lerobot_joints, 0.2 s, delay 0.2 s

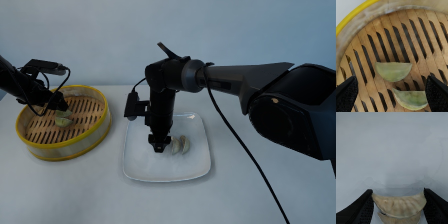R joints 40 130 -102 3 62 -49, 346 16 41, 1 9 -100, 100 -4 1, 54. L joints 13 114 -76 -28 36 49, 461 338 82, 43 -13 -89, -30 -96 0, 74. Camera -27 -13 513, 72 0 -70, -1 -100 -2
{"right_j1.pos": 40.0, "right_j2.pos": 129.8, "right_j3.pos": -101.9, "right_j4.pos": 3.5, "right_j5.pos": 62.1, "right_j6.pos": -49.3, "right_grip.pos": 54, "left_j1.pos": 12.9, "left_j2.pos": 113.8, "left_j3.pos": -76.1, "left_j4.pos": -28.3, "left_j5.pos": 36.1, "left_j6.pos": 49.0, "left_grip.pos": 75}

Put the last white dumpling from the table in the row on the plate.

{"right_j1.pos": 39.2, "right_j2.pos": 129.7, "right_j3.pos": -99.4, "right_j4.pos": 3.7, "right_j5.pos": 59.0, "right_j6.pos": -50.5, "right_grip.pos": 49, "left_j1.pos": 12.9, "left_j2.pos": 113.8, "left_j3.pos": -76.1, "left_j4.pos": -28.3, "left_j5.pos": 36.1, "left_j6.pos": 49.0, "left_grip.pos": 75}
